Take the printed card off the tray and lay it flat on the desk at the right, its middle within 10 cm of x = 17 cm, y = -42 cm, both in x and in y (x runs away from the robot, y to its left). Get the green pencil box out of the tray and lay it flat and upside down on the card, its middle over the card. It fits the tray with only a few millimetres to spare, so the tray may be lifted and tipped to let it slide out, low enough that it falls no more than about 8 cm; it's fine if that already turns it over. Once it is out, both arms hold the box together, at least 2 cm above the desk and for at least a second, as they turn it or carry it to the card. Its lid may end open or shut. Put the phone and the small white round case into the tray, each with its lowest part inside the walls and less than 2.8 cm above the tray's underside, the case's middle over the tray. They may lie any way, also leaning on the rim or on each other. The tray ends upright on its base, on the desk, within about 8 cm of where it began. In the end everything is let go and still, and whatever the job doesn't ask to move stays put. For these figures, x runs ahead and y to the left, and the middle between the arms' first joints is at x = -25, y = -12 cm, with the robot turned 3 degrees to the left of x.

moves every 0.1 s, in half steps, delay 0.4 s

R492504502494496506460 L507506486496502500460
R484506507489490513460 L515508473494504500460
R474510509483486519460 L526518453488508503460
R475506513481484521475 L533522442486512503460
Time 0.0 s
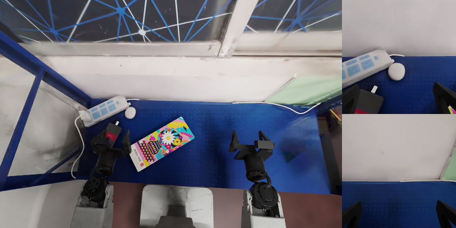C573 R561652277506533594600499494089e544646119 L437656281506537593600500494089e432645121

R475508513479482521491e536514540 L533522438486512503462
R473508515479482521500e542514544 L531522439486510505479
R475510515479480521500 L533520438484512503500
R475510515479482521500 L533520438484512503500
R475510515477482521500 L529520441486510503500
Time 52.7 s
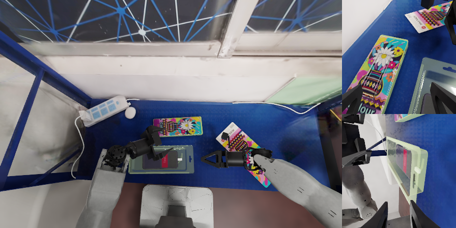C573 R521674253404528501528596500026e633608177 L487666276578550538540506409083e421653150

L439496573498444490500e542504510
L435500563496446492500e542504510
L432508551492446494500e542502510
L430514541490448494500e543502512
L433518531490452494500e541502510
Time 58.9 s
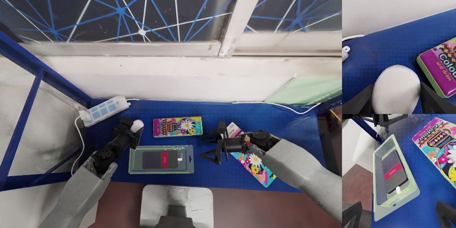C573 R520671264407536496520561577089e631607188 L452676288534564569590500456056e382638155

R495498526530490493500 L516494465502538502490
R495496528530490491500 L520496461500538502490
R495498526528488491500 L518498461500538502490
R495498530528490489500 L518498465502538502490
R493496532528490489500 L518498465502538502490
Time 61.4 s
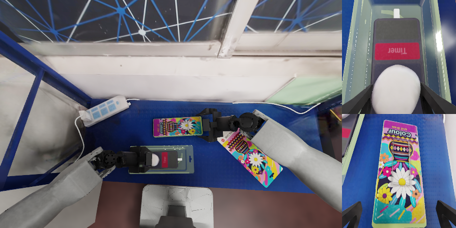C573 R518676288424564509495480598089e624609201 L469687253566575501501501400056e358618178

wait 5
L500496500500500500514
L500492500500500500513
L500474500500500500511
L500458500
L500442500
L494436504
L492460502
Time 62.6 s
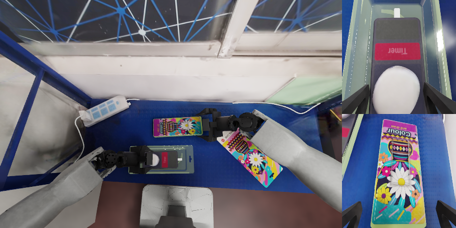C573 R518676288424564509495480598089e624610201 L469687252565576501502500400066e358618178

L496484500
hold
hold
L498502496
L498502496
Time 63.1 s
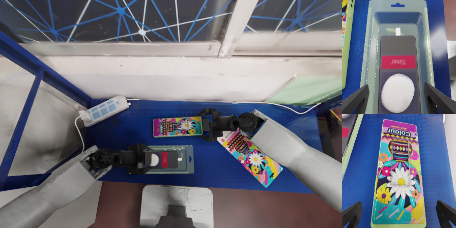C573 R518676288424564509495480598089e624610201 L470675253566575501501501400067e356615179

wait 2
L502500502e502502500
L506500510502500498500e508510502
L511502524504500498500e516518503
L516502535508500496500e524528505
L526498545510500494500e534538506
L528496553512500493500e540542508
L531498559512498491500e546546508
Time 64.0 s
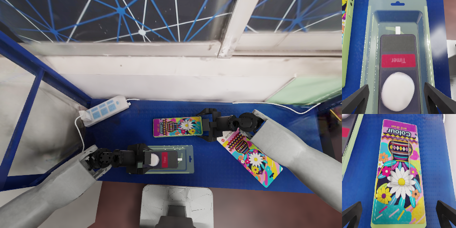C573 R518676288424564509495480598089e624610201 L470675253566575501501500400067e356615180

L533498561512498491500e552548510
L533500561512500491500e557548511
L535498560512500491500e559548511
L535498560510498492500e561546511
L532498555510498494500e561542511
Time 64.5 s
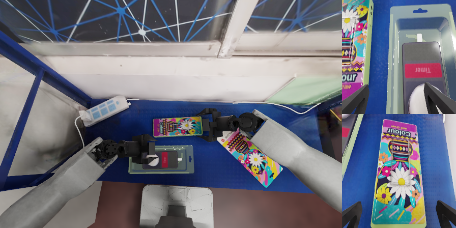C573 R518676288424564509495480598089e624610201 L475676265569572507502508400067e365625181

L530498549510498494500e556538509
L528500543508500494500e552532510
L524500537506500494500e548528510
L520500533504498496500e540522508
L515498525e530516507
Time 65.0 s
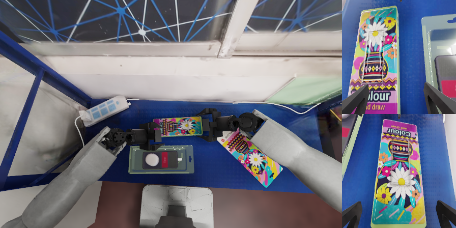C573 R518676288424564509495480598089e624610201 L481677277572568513503516401067e377635183

L509498516e520510505
L502496510e508504502
L500496506
L498498506
L498498506
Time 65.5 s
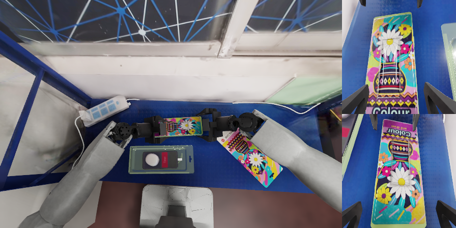C573 R518676288424564509495480598089e624610201 L486678285574565516505519402067e388641184

L498498506
L500496504
hold
hold
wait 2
R500508500 L500500500502500500523
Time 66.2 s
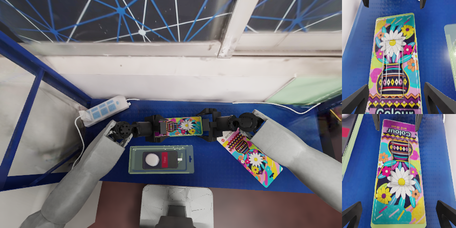C573 R518676288424564509495480598089e624610201 L486678286574565517505520402067e389641185

R500516500 L500500500502500500523
R500526498500502500500 L498516502500502500513
R498530498 L498530506
R498530496 L498536506
R500528498 L502530500
R498518504 L504520500
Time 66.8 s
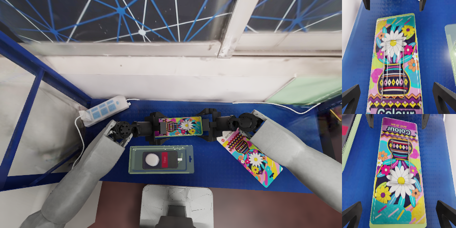C573 R518678288424564510496480598089e623610201 L486677287574565517504520402089e389641185

R500512508 L502514504
R499504512 L502508510
R499500516 L503502516
R499498518 L503500518500502500500
R499498520498500500500 L501502518498502500500
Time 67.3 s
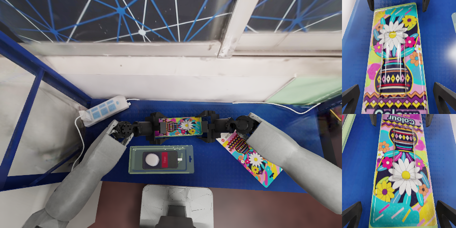C573 R518684288424564510496480598089e621613201 L486684288574565516504520402089e390642186

R499502516486500499500 L501508512486500499500
R499506512476500499500 L502512508478500499500
R497502512482500501500 L502510506480500499500
R496504510484500501500 L504508508484500499500
R498510506482500499500 L502512504482500499500
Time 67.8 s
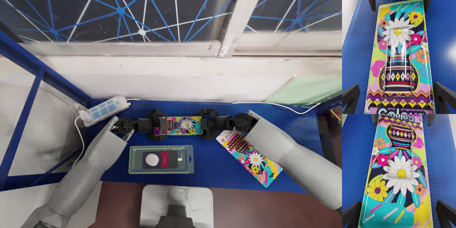C573 R518686291424565509496482598089e619614203 L485684291575565514503518402090e392642189

R498508506486502499500 L502512504486500501500
R496500504 L502506502
R498496500
R500496500
R502496502
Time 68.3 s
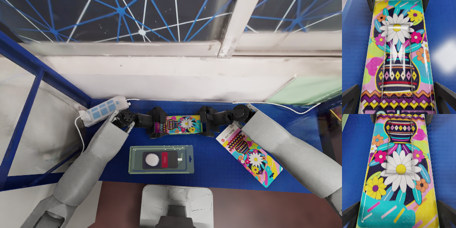C573 R518689293425566499496498600089e615615208 L485687293575566504503503400090e395642194

hold
hold
hold
hold
hold
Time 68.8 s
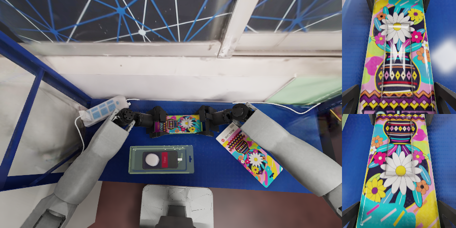C573 R517689293424565497497500600089e614616209 L485687293575566502503500400090e396642195

R500500500500500500460 L500500500500500500460
R500500500500500500460 L500500500500500500460
R500500500502500500460 L500500500500500500460
R500500500502500500460 L500500500500500500460
R500500500500500500460 L500500500500500500460
R500486498 L500486500
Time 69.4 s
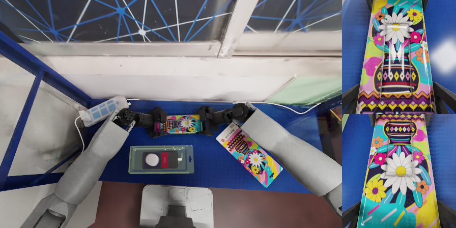C573 R517689293424565497497501600086e614615209 L486687293575566502503500400086e396642195

R500470500 L500470500
R520442491 L520442493
R537420484 L543418486
R555434475502506502490 L559432485504508498490
R565462469502514500490 L566462489504516498490
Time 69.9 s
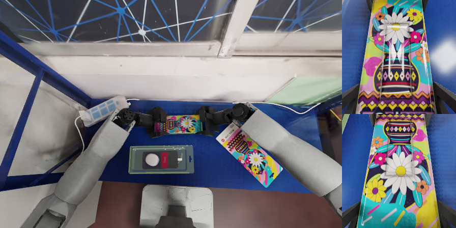C573 R517688293425566497497501600086e615614208 L486687292575566502503499400086e396642196

R564484461500518500490 L563480487502518498490
R562496453498520500490 L563490483500520500490
R564500453500520500490e545474426 L565494485500520498490
R558500459500520502490e539474430 L562494489502520500490
R560502457500522502490 L564494489502522500490
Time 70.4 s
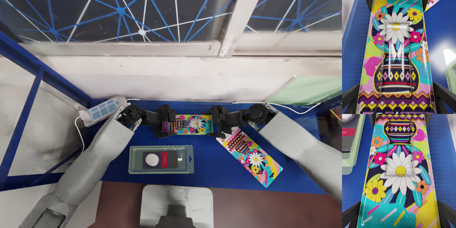C573 R528675288425566502503500600086e626606200 L497674289575566498497500400086e398642199

R560502453500522500490 L565496487502522498490
R558500459500520500490 L564494489502520498490
R560498459500520500490 L568492489502520498490
R560500457500522500490 L570492489502522498490
R554498462500520502490 L564492491500520498490
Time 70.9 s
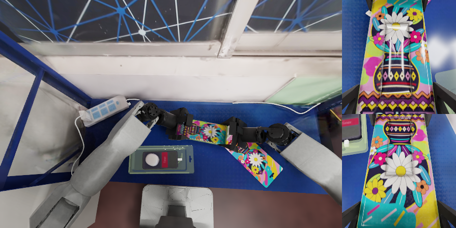C573 R542676277426566515521501598086e637599184 L512675284573566484479499402086e406642207

R558498461500520502490 L568492489500520498490
R560500459502522500490 L569494487502522498490
R552496464502520500490 L564490491502520498490
R554498462500520500490 L568492489500520500490
R556500459500522500490 L571494487500522500490
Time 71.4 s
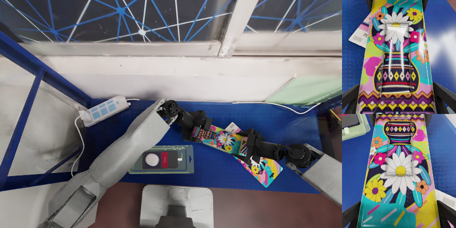C573 R556676267430566528538502592086e645586172 L527675280569566470462499408086e418641215

R551498466502520500490 L566492489502520500490
R554498464502520498490 L567492487502520498490
R554500460500522498490 L571494485500522498490
R550500464500520500490 L565494487500520500490
R553510468500518500490 L567504487502518498490e559474531
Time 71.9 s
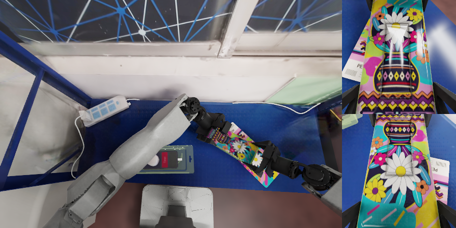C573 R569676258436566541555501584086e650573163 L543675276562566458445499416086e432639223

R547520470500516498490 L561512487502516498490e555474530
R533516480502512500490 L542510494500512500490
R521522487 L528516497500506500490
R516528491 L522522497
R512528495500502500490 L516526495500502500490
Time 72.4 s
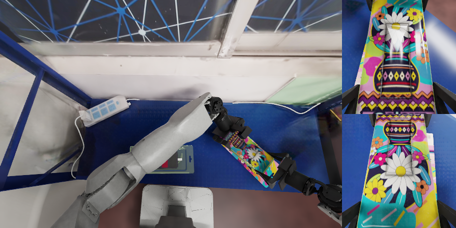C573 R582677249445566550568501573086e652562159 L559677271555565448432499427086e447635229

R504518498 L510516498e505490512
R502514498 L506514498e501490514
R504514500 L504510504
R504514502 L504508506
R504516500 L506510504
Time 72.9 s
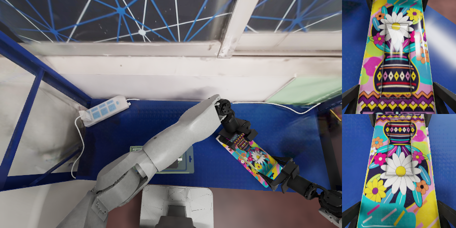C573 R587683246447566553571501570086e651563158 L565683270553565446429499430086e454632230

R504514500 L506510502
R506514500 L508512500
R504510500 L506508500
R502506500 L504506498e498494508
L502504500e494494508
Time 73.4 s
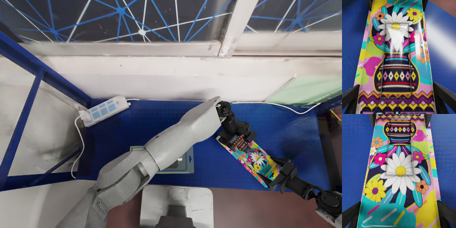C573 R588687246447566553572501570086e651565158 L566686269552566445428499430086e455631232

hold
hold
hold
hold
R500500500502500500514 L500500498500500500514
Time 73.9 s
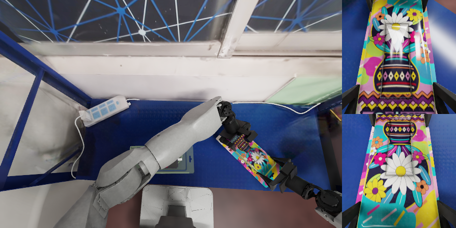C573 R589688246447566554572501570086e651567158 L567687270552566446428499430086e455630233

R500496500500500500505 L500498498500500500505
R500488500 L500490498
R500480500 L500480498
R502466500 L502464500
R504458500 L502454500
R508444498504508502500 L480434501500492496500
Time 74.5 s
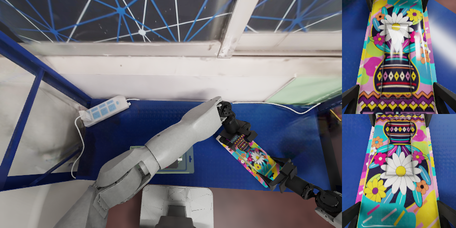C573 R588688246447565554572501570088e651566158 L567687270552566446428499430088e455630233

R510434498506518504500 L460416506498482496500
R512448493506522504500 L436430507498476494500e393518489
R514468489506524504500 L426460501498472496500e391524475
R510486490504518504500 L438484493496480498500
R503492488504516504500 L449488488494482498500
